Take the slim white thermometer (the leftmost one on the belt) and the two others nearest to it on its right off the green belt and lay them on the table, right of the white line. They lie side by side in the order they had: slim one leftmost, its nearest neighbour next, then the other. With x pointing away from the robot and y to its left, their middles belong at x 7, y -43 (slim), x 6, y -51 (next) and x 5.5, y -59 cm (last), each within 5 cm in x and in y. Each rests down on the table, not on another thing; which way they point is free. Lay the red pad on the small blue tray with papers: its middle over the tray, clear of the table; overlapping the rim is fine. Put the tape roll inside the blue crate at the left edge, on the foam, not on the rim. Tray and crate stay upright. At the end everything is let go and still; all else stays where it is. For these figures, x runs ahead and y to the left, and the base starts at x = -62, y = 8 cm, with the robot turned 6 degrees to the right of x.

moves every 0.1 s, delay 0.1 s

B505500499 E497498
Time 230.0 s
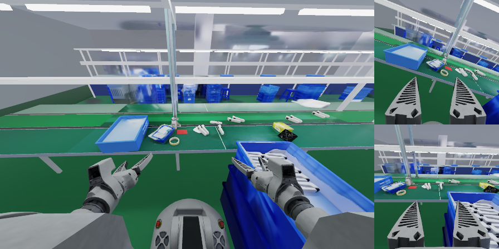C533 R572608337496537593600496505119e553566176 L443605335497537593594470515119e460563173 E500533

B510500500
B515500500
B519500500
B521500501
B522500501
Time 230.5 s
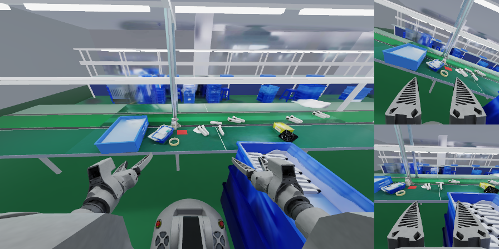C533 R573603335498537593600496504119e551560174 L444600335499537593594470514119e458558173 E500533

B522500501
B522500500
B522500500
B522500501
B522500501
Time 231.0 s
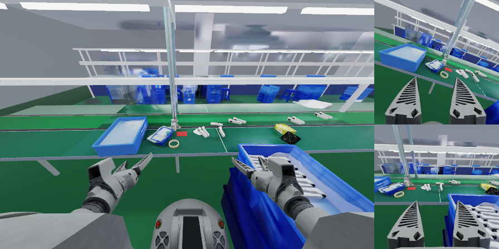C533 R572605335498537593600496503119e550562173 L443602334499537593594470514119e457560172 E500533

B522500501
B522500501
B522500501
B522500501
B522500501
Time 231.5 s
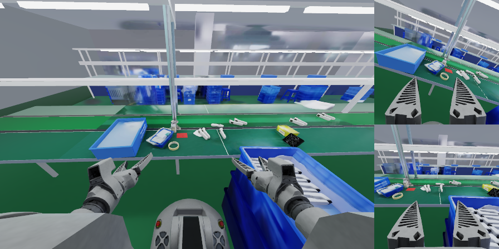C533 R573609335498537593600496504119e551566173 L443606334498537593594470514119e458564171 E500533

B522500501
B522499501
B523499501
B523500501
B523500501
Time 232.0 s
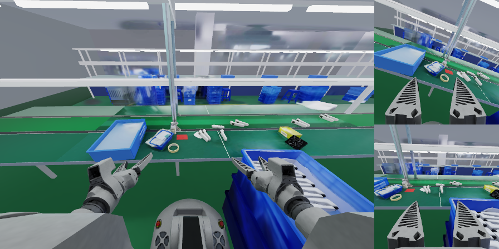C533 R574606336497537593600496504119e553564174 L445604334498537593594470514119e460561172 E500533

B522500501
B522499501
B522499501
B522500502
B522500502
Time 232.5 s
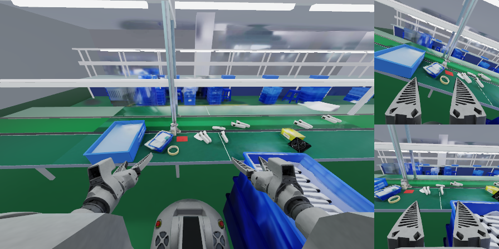C533 R574602339497537593600496504119e554560177 L445600338498537593594470514119e460558175 E500533

B522500501
B522499501
B522499501
B522499501
B522500501
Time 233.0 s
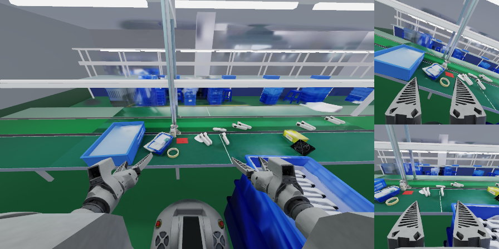C533 R573606335498537593600496504119e551563174 L444603335499537593594470514119e458561172 E500533

B522500501
B523500501
B523499501
B523500501
B522500501
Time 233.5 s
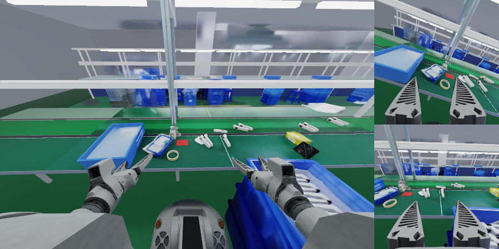C533 R574605336498537593600496503119e552563175 L445603336499537593594470513119e458560173 E500533

B522500501
B522500501
B522500501
B522500501
B522500501
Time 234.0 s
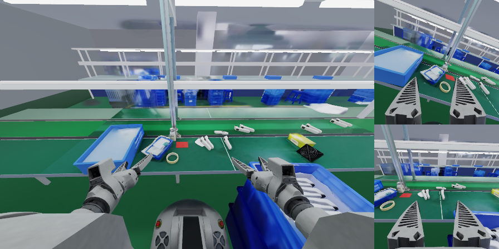C533 R574605336498537593600496504119e552563175 L445602336498537593594470514119e459560173 E500533

B522500501
B522500501
B522500501
B523500501
B523500502
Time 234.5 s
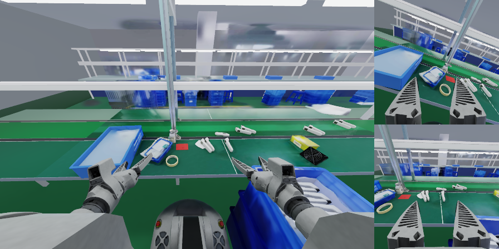C532 R570606336499537593600496502119e546564176 L441603338500537593594470513119e453561175 E500533

B523500501
B522500501
B522500501
B522500501
B522500501
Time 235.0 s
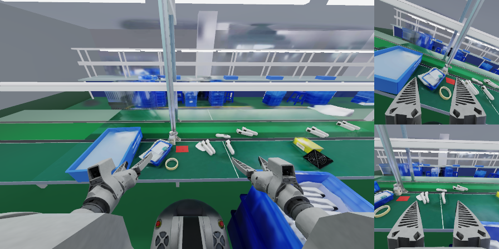C533 R575604338498537593600496504119e554562176 L446602337498537593594470514119e461559174 E500533

B522500501
B522500501
B522500501
B522500501
B522500501
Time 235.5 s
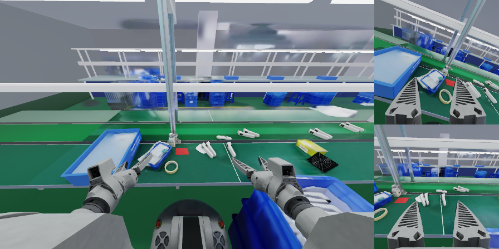C533 R574605336498537593600496504119e552563175 L445603336499537593594470514119e459560173 E500533

B522501501
B522501502
B523501502
B523501501
B523501501
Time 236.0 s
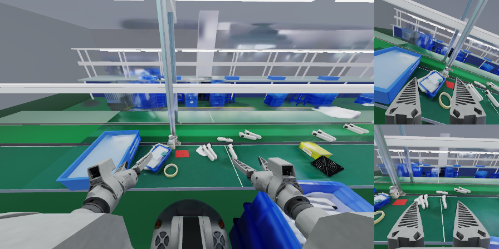C533 R573606335498537593600496504119e551564174 L444603334498537593594470514119e458561172 E500533

B523501501
B522501501
B522501501
B522501501
B522501501
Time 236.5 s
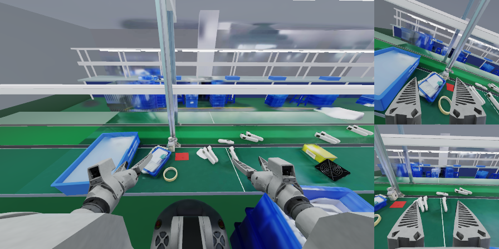C533 R572608337498537593600496504119e551566175 L443605336498537593594470514119e458563173 E500533

B522501501
B522501501
B522502501
B522502501
B522502501
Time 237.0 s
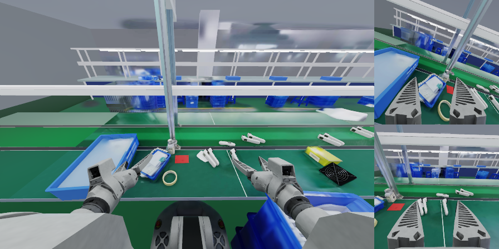C533 R572605337498537593600496504119e550563176 L443602337498537593594470514119e457560174 E500533

B523502501
B523501501
B523501501
B522501501
B522501501
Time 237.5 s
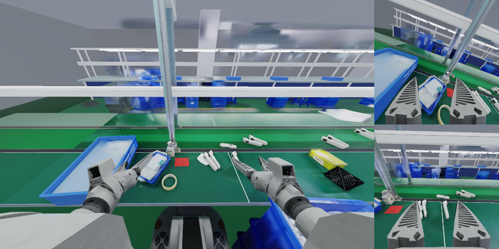C533 R575604340497537593600496505119e555562179 L446601339497537593594470515119e462559176 E500533

B522502501
B522502501
B522502501
B522502501
B522501501
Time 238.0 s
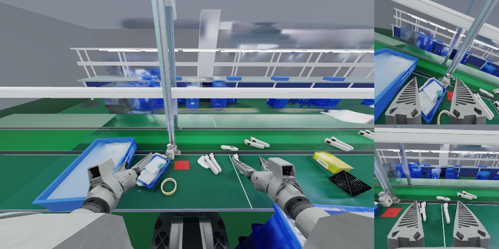C533 R575600337498537593600496504119e554558175 L446598336498537593594470514119e461555173 E500533

B522501501
B522501501
B523501501
B523502501
B523502501
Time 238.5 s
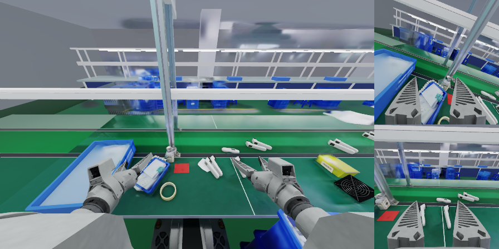C533 R573604338498537593600496504119e552561177 L444601338498537593594470514119e459559175 E500533

B523502501
B522502501
B522501501
B522501501
B522501501
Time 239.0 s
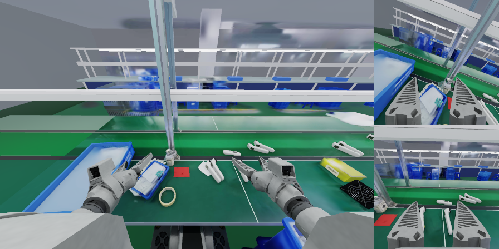C533 R573608337497537593600496504119e552565176 L444605336498537593594470515119e459563173 E500533

B522501501
B522502502
B522502501
B522502501
B522502501
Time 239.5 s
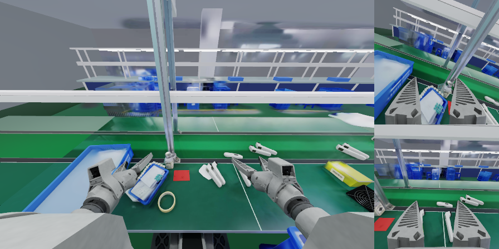C533 R573606339497537593600496505119e553563177 L444603337497537593594470515119e460561174 E500533

B518501501
B513501501
B508501501
hold
hold
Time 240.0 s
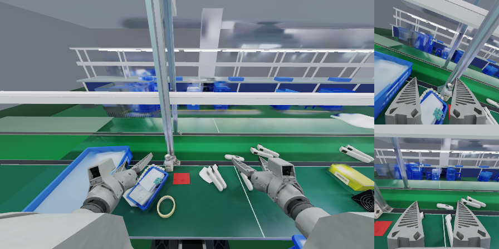C532 R572603335498537593600496503119e549561174 L443600335499537593594470514119e456558172 E500533

hold
hold
L506507490498508503492
L512515480495515507492
L518522474493520509486e448477488
L521524471493522509490e441474491
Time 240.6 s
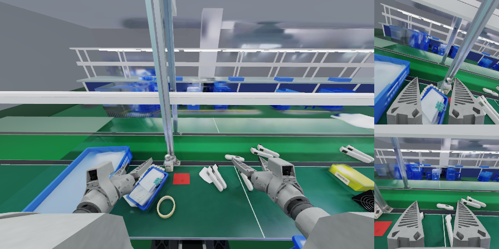C532 R572603335498537593600496503119e549561174 L445604330508541591597477502108e449555170 E500533

L523524470493524510485
L521524470493523510490
L520524471493523510485
L520524470492523510490
L520525469492523510485
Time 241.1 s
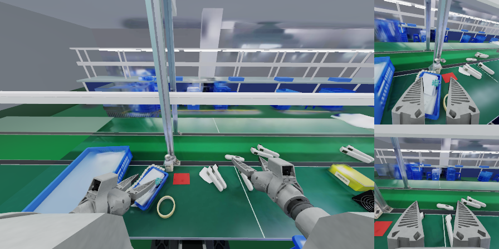C532 R572603335498537593600496503119e549561174 L454616315533555576593492465082e425545170 E500533

L519525469493523510490
L518525469493523511485
L518525469492523511490e452487528
L519526469492523510485e451490535
L520527469492523510490
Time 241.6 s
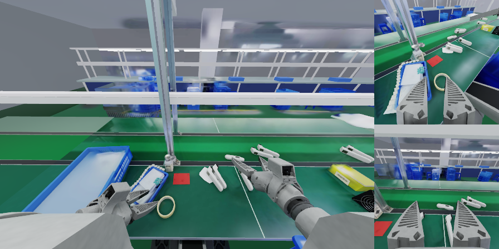C532 R572603335498537593600496503119e550561174 L463628300547571552574501432056e404540181 E500533

L522530474493521509487
L524532481495519508493
L517526493497512506500
L511519502499506503500
L505510505
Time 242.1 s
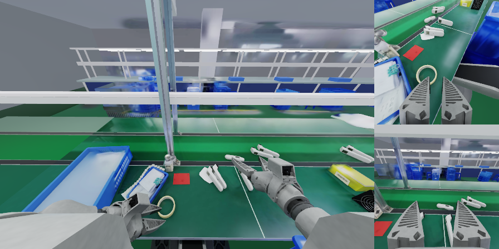C532 R572603335498537593600496503119e550561174 L472643290549581530551501414041e387543201 E500533

L501503503
hold
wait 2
L505508501500500500495
L508513503500500500495
L506513506
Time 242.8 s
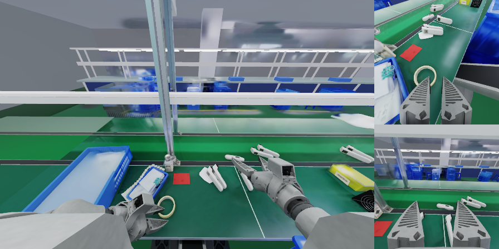C532 R572603335498537593600496503119e550561174 L475646291550582530550501413038e386547205 E500533

L505511506
L504509505
L503507504
L502505503
L502505502
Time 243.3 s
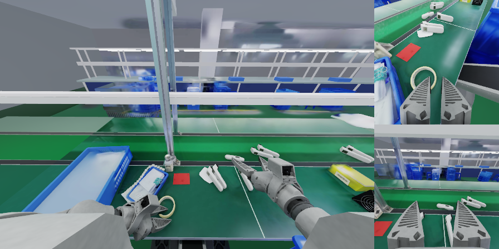C532 R572603335498537593600496503119e550561174 L478651293549582530550501413036e385551210 E500533

L502505502
L501505502
L501504502
L502503502
L501501501501500500464
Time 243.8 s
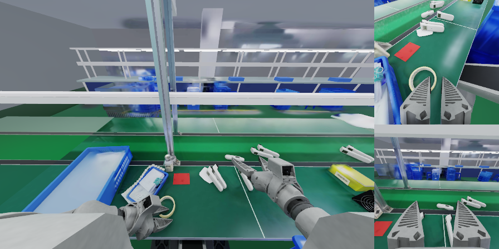C532 R572603335498537593600496503119e550561174 L479653293549582530550501413036e385553211 E500533

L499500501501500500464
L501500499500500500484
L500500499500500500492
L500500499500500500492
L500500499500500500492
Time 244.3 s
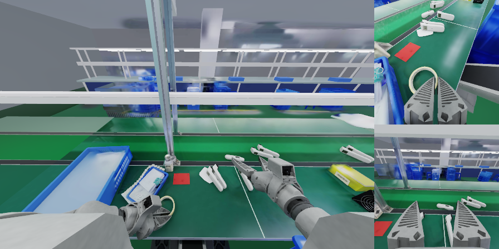C532 R572603335498537593600496503119e550561174 L479654294549582531550502413008e386553211 E500533

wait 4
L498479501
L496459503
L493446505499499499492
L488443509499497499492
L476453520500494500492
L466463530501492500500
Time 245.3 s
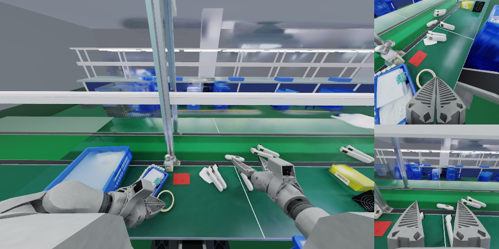C532 R572603335498537593600496503119e550561174 L472632298548582531553502415000e386549208 E500533

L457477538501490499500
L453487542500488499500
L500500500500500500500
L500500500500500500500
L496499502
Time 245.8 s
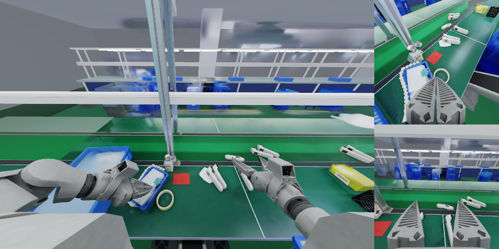C532 R572603335498537593600496504119e550561174 L459625309544582536562502421000e386552208 E500533

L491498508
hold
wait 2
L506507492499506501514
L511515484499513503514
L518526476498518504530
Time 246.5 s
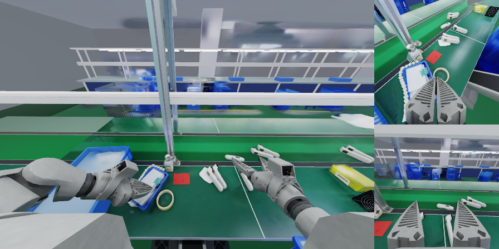C532 R572603335498537593600496503119e550561174 L459626308545583534559502419006e385551209 E500533

L521532473497520504520
L520532480498516504519
L517529488499512503511
L512521497501507502507
L507514504502503501500
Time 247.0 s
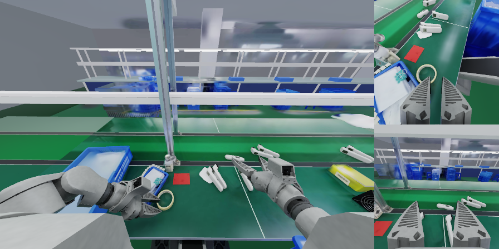C532 R572603335498537593600496503119e550561174 L468641298547586519536500407038e380545220 E500533

L504507504
L501501504
L501499502
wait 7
L505508502500500500496
L508515503
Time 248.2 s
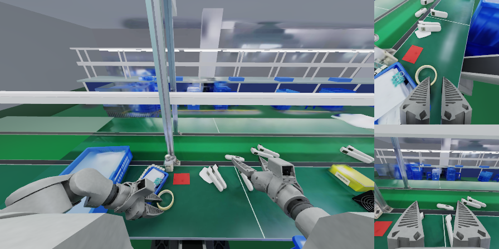C532 R572603335498537593600496503119e550561174 L470644299547586519535502406038e379546224 E500533

L505514506
L504511505
L503509504
L502508503
L501506503
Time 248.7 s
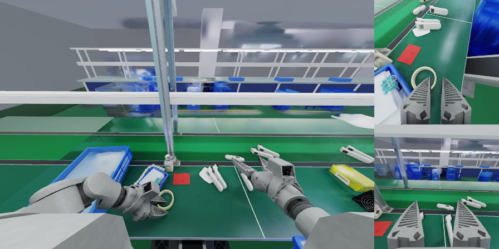C532 R572603335498537593600496503119e550561174 L473650300547586519534502406035e380550229 E500533

L501505502
L501505502
L501505501
L501505502
L500504501
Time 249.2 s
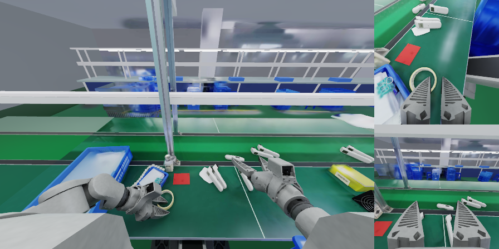C532 R572603335498537593600496503119e550561174 L475653301547586519534502406035e380551231 E500533

L498502502500499501465
L498502501500500501465
L498501500499500500485
L498501500499500500492
L499500499500499500492
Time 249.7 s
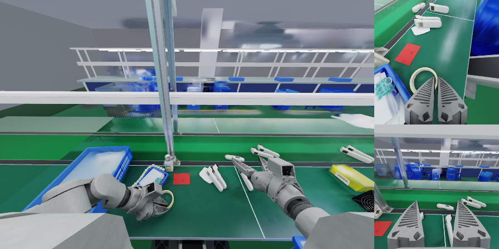C532 R572603335498537593600496503119e550561174 L475654301547586519534502406009e380552232 E500533

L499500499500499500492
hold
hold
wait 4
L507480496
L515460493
